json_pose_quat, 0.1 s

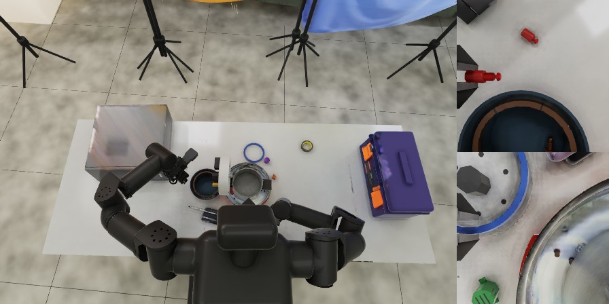R 173 -123 42, 12 -4 -99, 69 -72 12, 16. L 368 280 89, 2 -2 -100, -60 -80 0, 14. Camera -19 35 1404, 38 1 -92, 3 -100 0
{"right": {"position": [0.173, -0.123, 0.042], "rotation": [0.043, 0.925, 0.374, 0.048], "gripper": 0.016}, "left": {"position": [0.368, 0.280, 0.089], "rotation": [0.007, 0.949, -0.316, 0.014], "gripper": 0.014}}

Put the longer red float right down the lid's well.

{"right": {"position": [0.169, -0.116, 0.053], "rotation": [0.024, 0.925, 0.378, 0.025], "gripper": 0.024}, "left": {"position": [0.377, 0.260, 0.113], "rotation": [0.007, 0.917, -0.398, 0.018], "gripper": 0.000}}
